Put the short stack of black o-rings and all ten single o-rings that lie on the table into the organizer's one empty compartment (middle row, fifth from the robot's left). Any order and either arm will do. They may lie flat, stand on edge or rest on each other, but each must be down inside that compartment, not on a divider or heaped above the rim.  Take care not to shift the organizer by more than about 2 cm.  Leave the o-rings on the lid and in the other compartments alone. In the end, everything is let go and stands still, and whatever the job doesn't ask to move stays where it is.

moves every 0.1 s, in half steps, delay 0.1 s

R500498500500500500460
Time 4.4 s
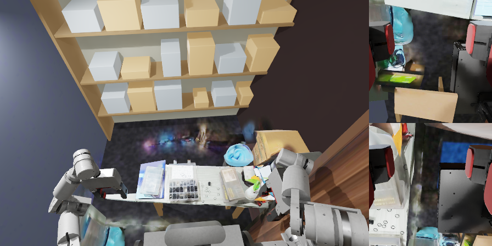C550 R609771329499600500508500400106e574632279 L394782347500600499600500503106e358718315

R497498500500500500460
R496500502500500500460
R496502502502500501460
R496502502500500503496
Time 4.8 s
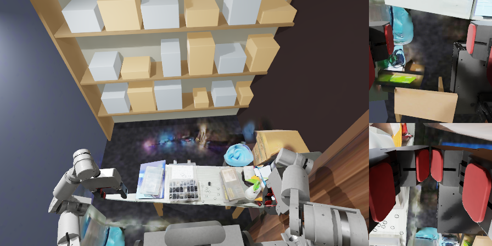C550 R610771329500600499508499400019e574632279 L393782347500600499600500503106e358718315

R497502500499500502480
hold
R496502502
R496502502502500501506
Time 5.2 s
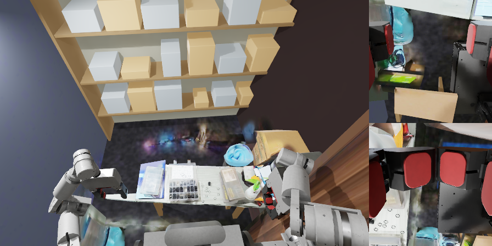C550 R610770330499600500508500400001e574632279 L393782347500600499600500503106e358718315

R496502502502500501505
R496502502
R497504500
R497504500
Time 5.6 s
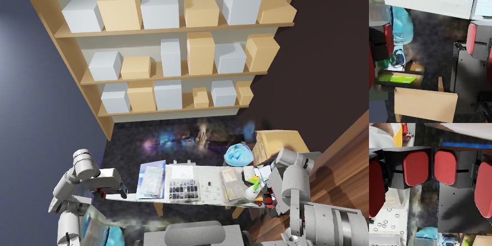C550 R610771329499600500508500400002e574632279 L393782347500600499600500503106e358718315

R497502500
R498502503
R493504503e501500506
R480510498497506505500e500502510
R463516494494512508500e499504522
R448524490494516513500e498506528
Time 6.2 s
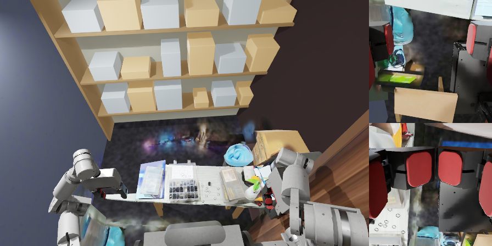C550 R607772329497600498504498400001e574632281 L393782347500600499600500503106e358718315

R430528488488520516500e496510537
R413532485486524520500e497512547
R399534483483530520500e494516550
R387534479479536522500e494522557
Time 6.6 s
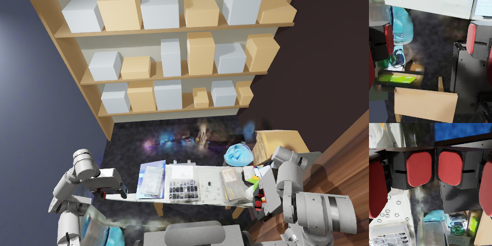C550 R593777326485599492489490401001e573634288 L393782347500600499600500503106e358718315

R375534480476538527500e494528564
R367530480473542528500e493534569
R355524481469546527500e492540567
R348518483465546529500e492546570
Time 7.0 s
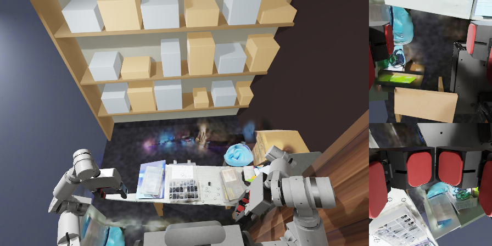C550 R566783322463591481465468412001e572641301 L393782347500600499600500503106e358718315

R348512491462548530500e494554571
R343506494458552529500e492562570
R347500502454552527500e491568565
R348494511450552529500e493578566
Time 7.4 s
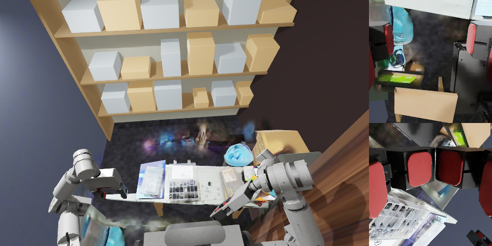C550 R534785320438574475448437442001e570652316 L393782347500600499600500503106e358718315

R357488519449552530500e493586561
R364486527447552531500e494592557
R375484535444550531500e494596550
R391482548445550530500e494600540
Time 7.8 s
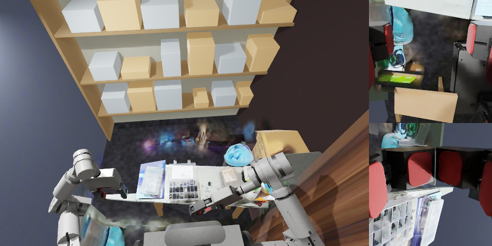C550 R501782325413544480455411498001e568673329 L393782347500600499600500503106e358718315

R406484554442548530500e493602531
R424486559442546530500e496604524
R441490566444546531500e497604515
R460496564445544532500e497606508
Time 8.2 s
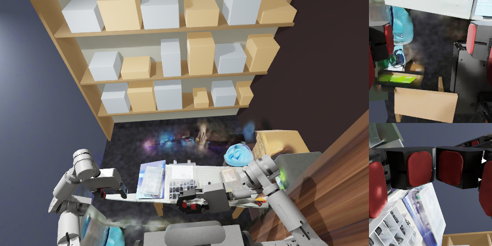C550 R483777336402518498484414548001e566694334 L393782347500600499600500503106e358718315

R478504563448542529500e497600498
R491508562449540530500e497596490
R505514559452538530500e497598483
R521520554455536529500e499592477
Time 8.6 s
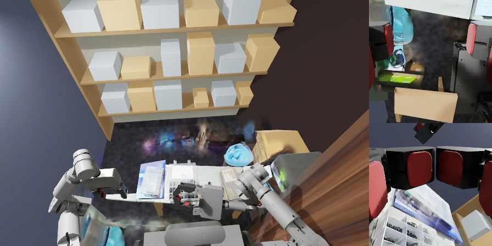C550 R480777347402501520515434574001e566713333 L393782347500600499600500503106e358718315

R531524546459536527500e500588473
R540528538462534527500e500582468
R547530531467530526500e503576465
R550530526471528524500e503568465
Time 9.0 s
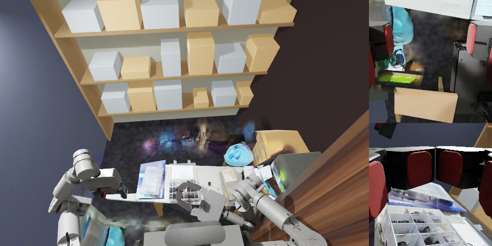C550 R487781356412489547548468582001e565732327 L393782347500600499600500503106e358718315

R552530517473526520500e501560464
R552530510477524518500e500550466
R550528506481522516500e501546467
R545526502484518513500e501536471
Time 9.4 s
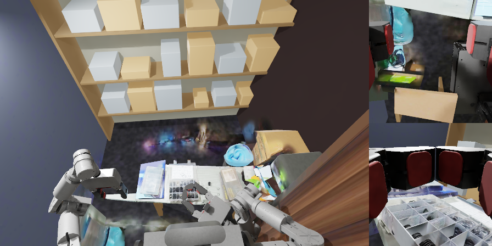C550 R496785358422485561562487577001e565742320 L393782347500600499600500503106e358718315

R539522500486514510500e500526476
R532518500490512508500e501520481
R524516500492508504500e502516487
R517512500494506501500e501510491
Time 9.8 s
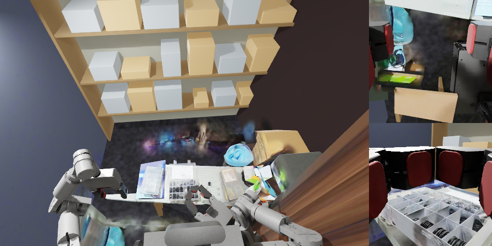C550 R503788357429485569570500572001e565748315 L393782347500600499600500503106e358718315

R509508501e501504496
R505508503
R505508503
R503508502
R503510502
R505510503
R505508503
R505508503
R505508503
R505508503
R505508503
R502506501
R502504501
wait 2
R506500509500506500500e501504498
R521500532499522502500e499504494
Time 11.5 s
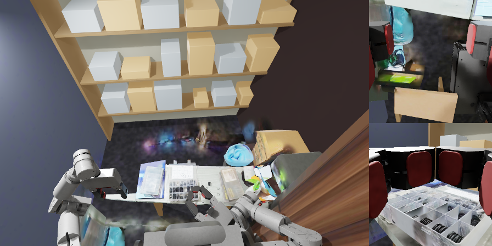C550 R504788358431485571572501570001e565749314 L393782347500600499600500503106e358718315

R546502559496540502500e496506492
R575514575492556501500e494508491
R602528574488566499500e495510489
R621546561483568493500e497510490
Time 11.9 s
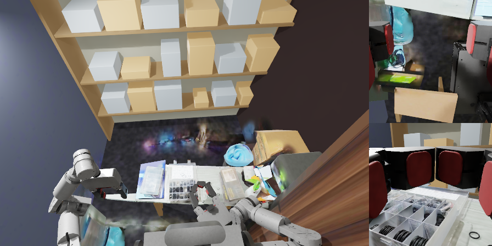C550 R519790373463489592593505538001e564750313 L393782347500600499600500503106e358718315

R621554536480560491500e496506495
R602550515481548492500e498506496
R567534503487530494500e500506497
R527516500494512498500e501502498
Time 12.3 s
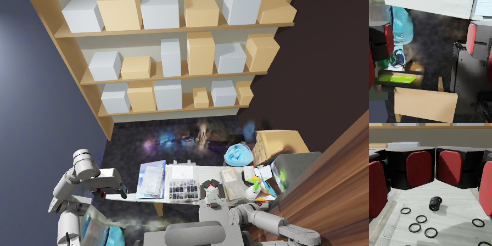C550 R538799378496501600600502504001e564751312 L393782347500600499600500503106e358718315

R507504500
hold
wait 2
R497514500500500500540
R494524501500500500540
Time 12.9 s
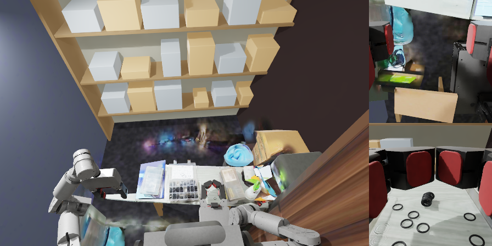C550 R540801378499502600600502501033e564752312 L393782347500600499600500503106e358718315

R496518499500500500520
R500512500500500500508e520520497
R500516500e525524496
R500518500500500500508
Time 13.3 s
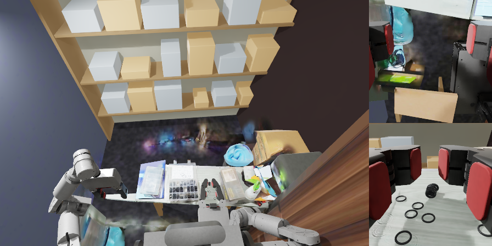C550 R539804378498502600600502502055e565755310 L393782347500600499600500503106e358718315

R501520498
R498522499
R500522500500500500514
R501520498e521522491
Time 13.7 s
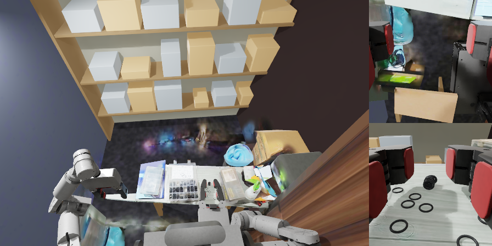C550 R539808378499502600600502501052e568758307 L393782347500600499600500503106e358718315

R501518498e523522492
R500512500498500499465
R500504500498500499460
hold
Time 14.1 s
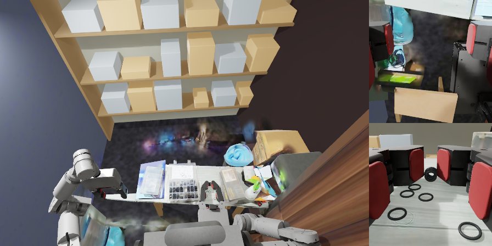C550 R539811378499502600600502501010e570760306 L393782347500600499600500503106e358718315

hold
hold
hold
hold
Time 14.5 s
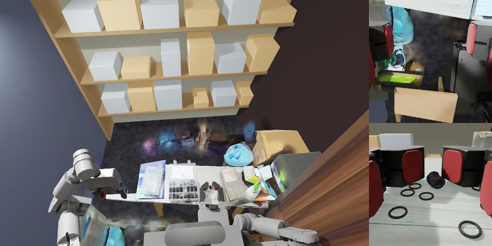C550 R539811378499503600600501501005e570760306 L393782347500600499600500503106e358718315

hold
hold
hold
hold
